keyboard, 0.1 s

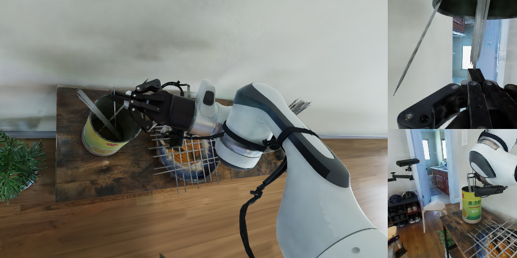R 81 478 198, -97 21 15, -16 -1 -99, 3. Camera 769, 47 84 27, 87 -49 0

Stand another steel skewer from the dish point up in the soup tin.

> x3
